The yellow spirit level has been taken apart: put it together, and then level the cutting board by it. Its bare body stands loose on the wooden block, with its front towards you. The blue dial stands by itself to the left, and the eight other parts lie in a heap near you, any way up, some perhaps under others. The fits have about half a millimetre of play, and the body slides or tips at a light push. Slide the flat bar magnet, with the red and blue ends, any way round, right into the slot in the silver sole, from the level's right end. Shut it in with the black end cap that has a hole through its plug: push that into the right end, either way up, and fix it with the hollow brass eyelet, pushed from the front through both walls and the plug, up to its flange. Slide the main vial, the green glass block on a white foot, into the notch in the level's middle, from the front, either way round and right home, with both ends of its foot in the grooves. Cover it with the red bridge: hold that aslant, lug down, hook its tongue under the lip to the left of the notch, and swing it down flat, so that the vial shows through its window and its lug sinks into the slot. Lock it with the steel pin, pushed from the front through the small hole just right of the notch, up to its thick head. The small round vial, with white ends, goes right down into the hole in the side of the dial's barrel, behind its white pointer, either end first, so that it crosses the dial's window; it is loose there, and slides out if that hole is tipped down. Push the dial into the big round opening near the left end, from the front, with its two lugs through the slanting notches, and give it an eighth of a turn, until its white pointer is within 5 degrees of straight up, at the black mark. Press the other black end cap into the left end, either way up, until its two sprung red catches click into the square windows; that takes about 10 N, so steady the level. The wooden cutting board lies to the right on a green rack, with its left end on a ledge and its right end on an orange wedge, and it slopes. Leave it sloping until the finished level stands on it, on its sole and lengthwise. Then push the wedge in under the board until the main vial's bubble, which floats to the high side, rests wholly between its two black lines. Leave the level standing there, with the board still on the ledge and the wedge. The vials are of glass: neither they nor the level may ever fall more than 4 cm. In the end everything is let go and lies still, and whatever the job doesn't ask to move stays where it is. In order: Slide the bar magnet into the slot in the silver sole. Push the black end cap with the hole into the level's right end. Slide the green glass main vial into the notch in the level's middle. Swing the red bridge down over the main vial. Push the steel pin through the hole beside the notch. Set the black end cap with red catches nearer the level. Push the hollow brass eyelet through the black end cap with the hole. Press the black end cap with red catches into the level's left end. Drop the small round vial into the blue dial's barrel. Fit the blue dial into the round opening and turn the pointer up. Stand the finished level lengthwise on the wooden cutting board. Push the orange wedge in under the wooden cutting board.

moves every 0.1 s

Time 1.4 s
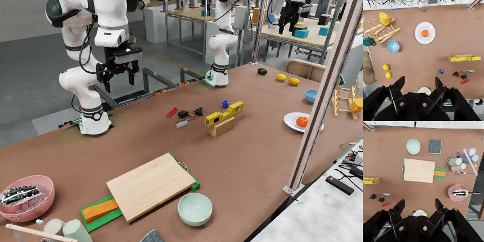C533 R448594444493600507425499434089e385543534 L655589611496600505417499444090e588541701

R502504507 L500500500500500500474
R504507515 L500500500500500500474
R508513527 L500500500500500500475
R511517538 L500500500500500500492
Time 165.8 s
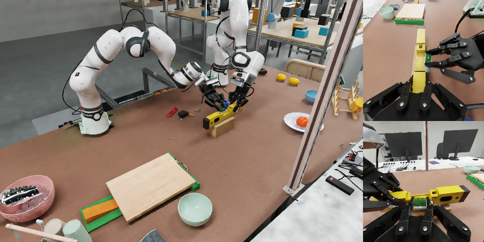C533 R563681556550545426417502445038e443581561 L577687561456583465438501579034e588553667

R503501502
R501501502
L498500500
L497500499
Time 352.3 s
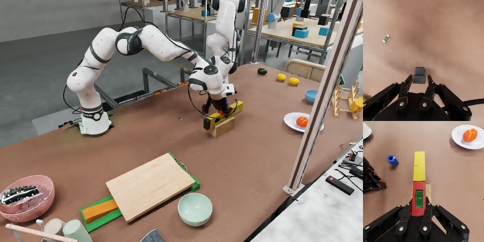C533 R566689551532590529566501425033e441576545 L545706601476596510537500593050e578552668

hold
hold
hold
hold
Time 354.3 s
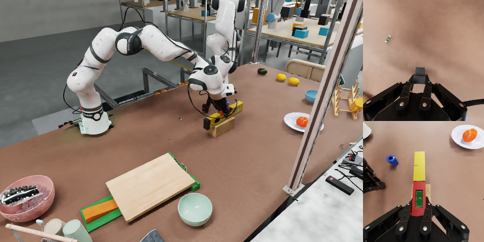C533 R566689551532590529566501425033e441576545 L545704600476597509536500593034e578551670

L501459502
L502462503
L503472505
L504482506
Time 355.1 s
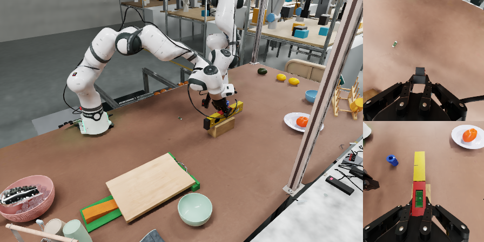C533 R566689551532590529566501425033e441576545 L544695600475596509537501593034e578548676

L505493506
L503493504
L501495503
L499497502
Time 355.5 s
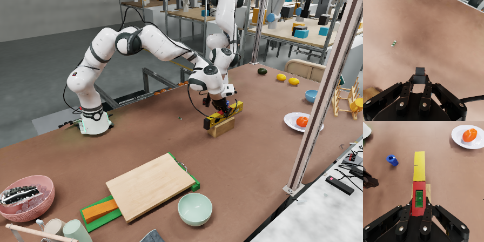C533 R566689551532590529566501425033e441576545 L546693601476597510536500593034e578547678

L499499501
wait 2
L500502499
L499502499
L499502499
L499502499
L499502499
L500502499
L500502499
L507499498501497501490
L514496497502494502490
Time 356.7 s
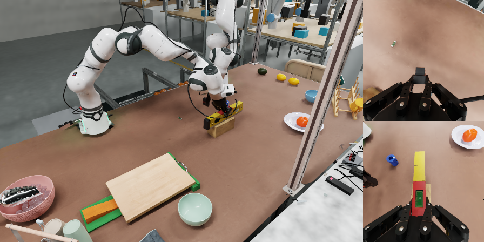C533 R566689551532590529566501425033e441576545 L546693601476597510536499593034e578546679

L527491497504490504490
L536485496505486506490
L535482494504485507490
L536478492504484508490
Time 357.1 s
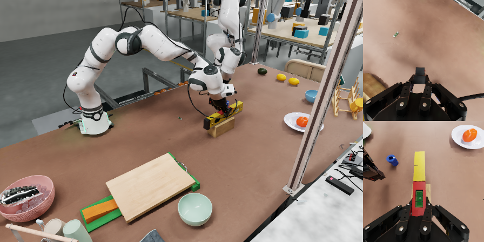C533 R566689551532590529566501425033e441576545 L557692601472595512523495597034e581546680

L536476492503484509490
L535476492503484509490
L537478490502483509490
L538479488502483509490
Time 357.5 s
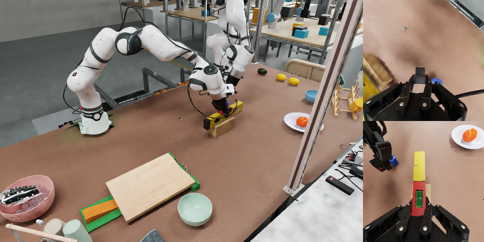C533 R566689551532590529566501425033e441576545 L570687599465593511507491599034e585545682

L535481488502483508490
L536483485501483508490
L537485483500482507490
L537487482499481507490
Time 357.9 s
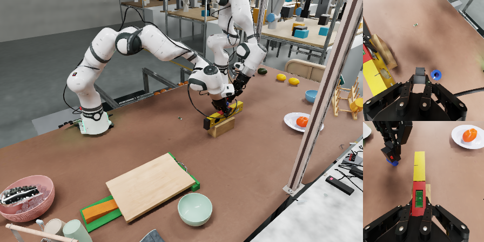C533 R566689551532590529566501425033e441576545 L584684597460591506491489599034e588545683

L538491480497481506490
L539495477496481505490
L538499476495482504490
L527501478495487503490
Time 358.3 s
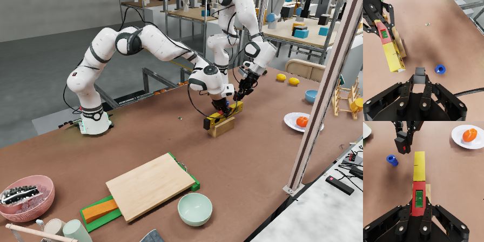C533 R566689551532590529566501425033e441576545 L595681594457590498476491597034e591545683

L523507476494488502490
L519510474494489501490
L518512473493490501490
L518512475493492501490
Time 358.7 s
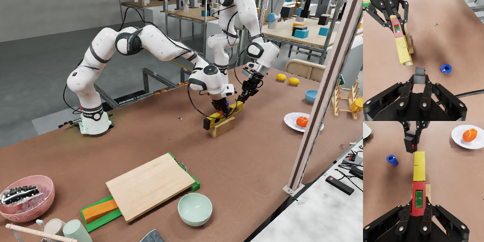C533 R566689551532590529566501425033e441576545 L601683590457590489464495593034e592546682

L515510479494494501490
L511510480495496501490
L507509480495498501490
L504509479495498501490
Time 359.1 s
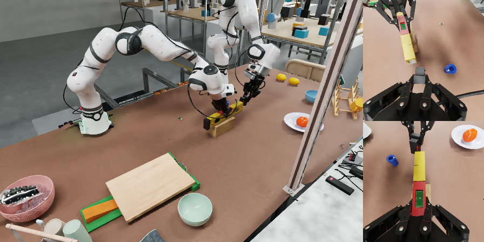C533 R566689551532590529566501425033e441576545 L603684587458589485460496591034e593547680

L503510478495498500490
L502509480495499500490
L499508481496500500490
L497508481496500501490
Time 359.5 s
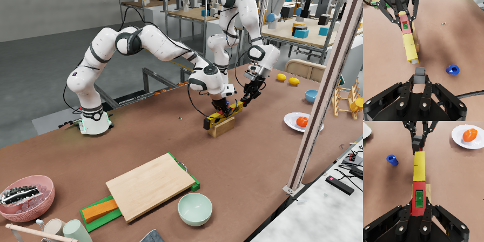C533 R566689551532590529566501425033e441576545 L603686585458589484459497591034e594548678

L497506482496500501490
L498506484496500500490
L500505485496500500490
L500505486496500500490
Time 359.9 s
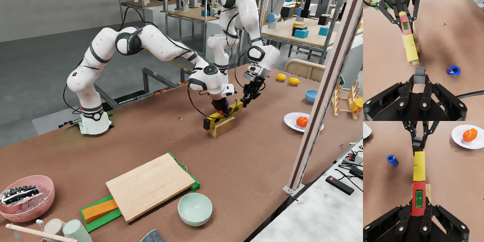C533 R566689551532590529566501425033e441576545 L603686585458589484459497591034e594548678

L500505487496500500490
L500505487496500500490
L500505489
L501504492
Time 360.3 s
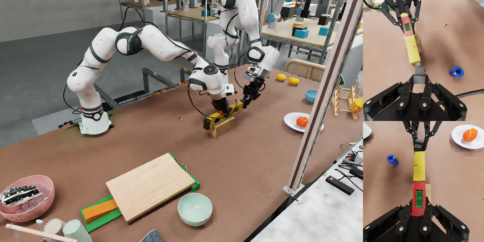C533 R566689551532590529566501425033e441576545 L602687582458589481459500591034e594549676

L502502496
L503500499
L502499501
L501498501
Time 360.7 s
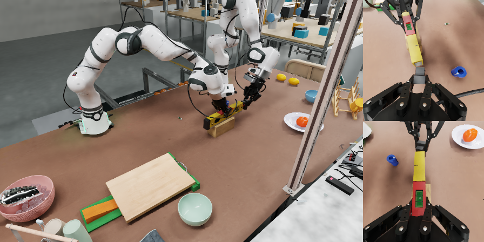C533 R566689551532590529566501425033e441576545 L603688581458589481459500591034e595549675

L499498502
L499498501
L499498502
L499498502
L499498502
L499498502
L499498502
L498498501
L497498500
L496498499501500499490
L494497497
L495497496
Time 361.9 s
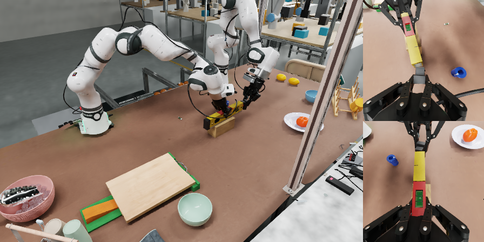C533 R566689551531590529566501425033e441576545 L602688581458589481460501592034e594549675

L497497496502499498490
L500498496502498498490
L502498496502498498490
L505499495502498498490
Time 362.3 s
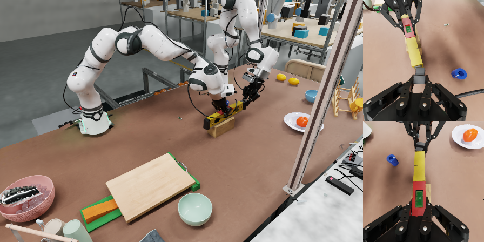C533 R566689551531590529566501425033e441576545 L601687580458589481460501592034e594549675

L506500494502498498490
L506503495502498498490
L505506496502499498490
L505508497502499498490
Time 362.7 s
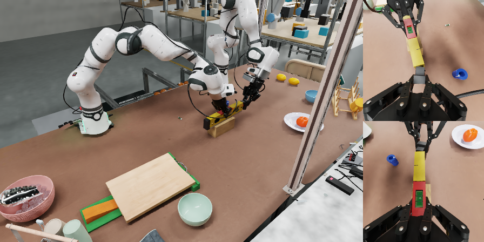C533 R566689551531590529566501425033e441576545 L601686579458589480459501591034e594549675

L504510497502499498490
L504511497502499498490
L504511497503499499490
L504510497502499499490
L504509497
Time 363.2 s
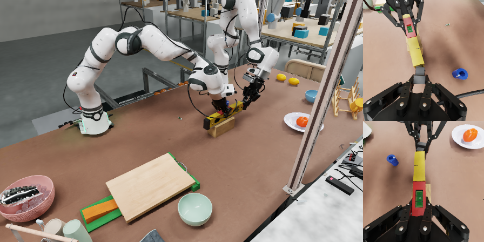C533 R566689551531590529566501425033e441576545 L601687579458589480459501591034e594550674

L504508496
L504508496
L504507496
L503506497
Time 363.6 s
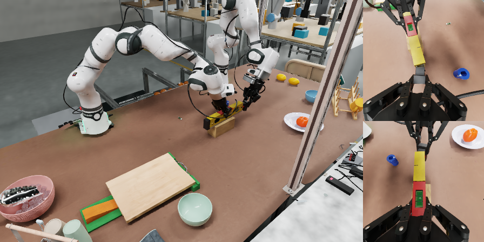C533 R566689551531590529566501425033e441576545 L602688578459589480459501591034e594550673

L502503498
L501502499
L501502499
L501502499
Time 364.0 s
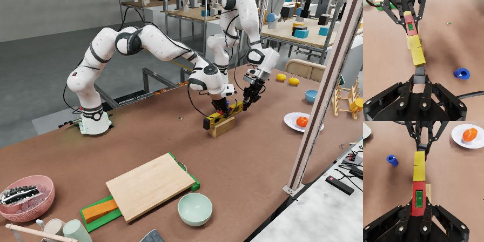C533 R565689551531590529566501425033e441576545 L602689578459589481458500591034e595550673

L501503499
L501503499
L501503499
L501503499
L501502499
L501502499
L501502499
L500502499501499499490
hold
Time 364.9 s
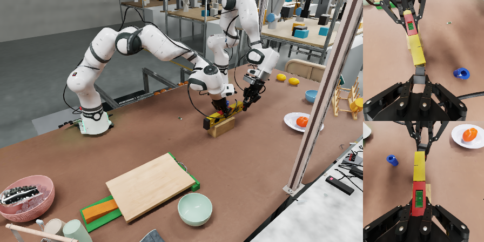C533 R565689551531590529566501425033e441576545 L602689578459590482458500591034e595550673

L499501500501497498490
L498501500501495497490
L498501500502493495490
L497500500502492494490
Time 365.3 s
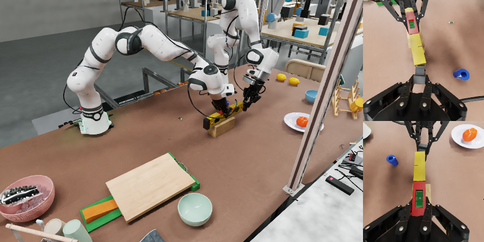C533 R566689551531590529566501425033e441576545 L602689578461590482456498590034e594550673

L496499501501492493490
L495498501501492493490
L493496502501492494490
R500500502 L492494502501492494490
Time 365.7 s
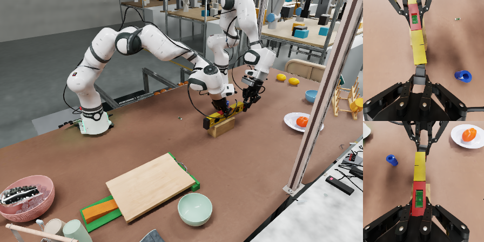C533 R566689551532590529566501424033e441575545 L603690578468593483449498586034e593550673

R500500502 L490492502501492495490
R500500503 L489492502501492495490
R500501503 L489491501501492495490
R500500503 L489491501501493495490
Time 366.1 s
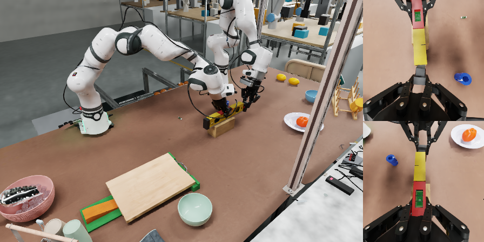C533 R566689551532591529566501425033e441575545 L602690578474595483443499582034e592550674

R500500503 L488491501501493495490
R500500503 L488491500500494496490
R500500503 L488491500500494496490
R500500502 L488491500500495496490
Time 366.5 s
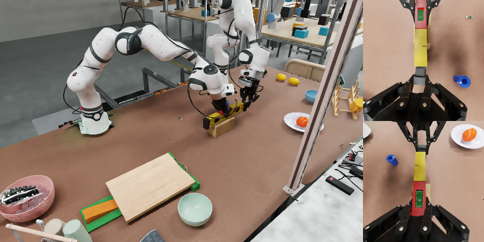C533 R566689551532591529566501425033e441575545 L602690578479596485438499578034e590549674

R500500502 L488491500501495496490
R500500502 L488491500501495496490
R500500502 L488491500500496496490
R501500502 L488491500500497497490
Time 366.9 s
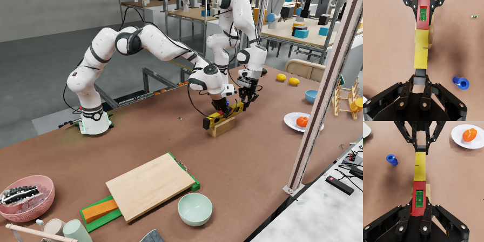C533 R565689551531591529566501425033e441575545 L601689578483598487434499575034e589549674

R501500502 L488491499
R501500502 L487491499
R501500502 L487491499
R501500502 L487491498
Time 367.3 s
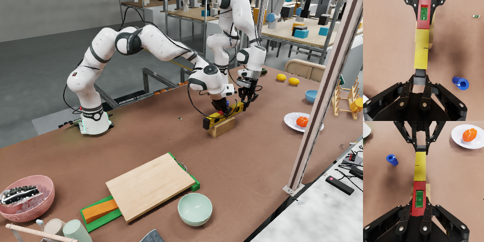C533 R565689551531591529566501425033e441575545 L601689578484598487433499574034e589549674

R501500502 L487491498
R501500502 L487491498
R501500502 L487491498
R501500502 L487491498
R501500502 L487491498
R501500502 L487491498
R501500502 L487491498
R501500502 L487491498
R501500502 L487491498
R501500502 L487491498
R501500502 L487491498
R501500502 L487491498
R501500502 L487491498
R501500502 L488492499
R501500502 L489492500
R501500502 L491494501
R501500502 L492495502499500499490
R501500502 L494497504
R501500502 L496498505
R501500502 L497499506500499499490
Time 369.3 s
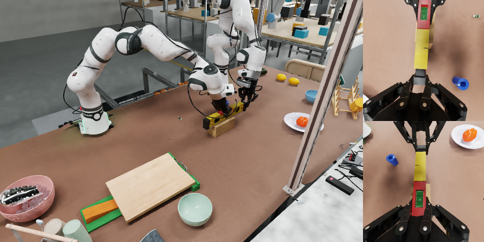C533 R565689551531591529566501425033e441575545 L601689578484598487433499574034e589549674

R501500502 L498500507
R501500502 L498500507
R501500502 L498499507500499498490
R501500502 L499499507502499497490
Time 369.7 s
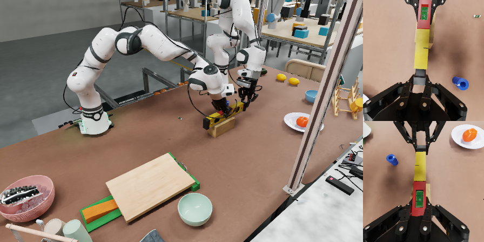C533 R565689551531591529566501425033e441575545 L601689579485598488433499574034e589549674

R501500502 L499499507502500496490
R501500502 L499498507503500495490
R501500502 L499498507504500495490
R501500502 L499497507505500495490
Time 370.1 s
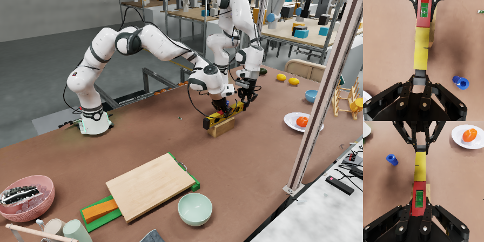C533 R565689551532591529566500425033e441575545 L601689579490599490432501573034e588549674

R501500502 L499497506505500495490
R501500502 L499496506505500495490
R501500502 L499496505506500495490
L498496504506500495490
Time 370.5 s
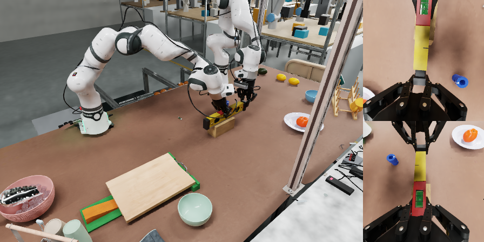C533 R565689551531591529567500425033e441575545 L601689579496600494432501573034e587549674

L498495503506501496490
L498495502505501496490
L497495501505501496490
L496495501504500497490
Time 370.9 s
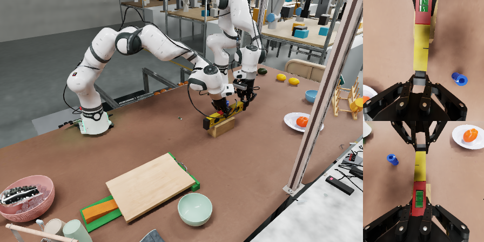C533 R565689551531591529567500425033e441575545 L601689580500600499432501573034e586549673

L495495501504500497490
L495495500
L495495500
L495496500
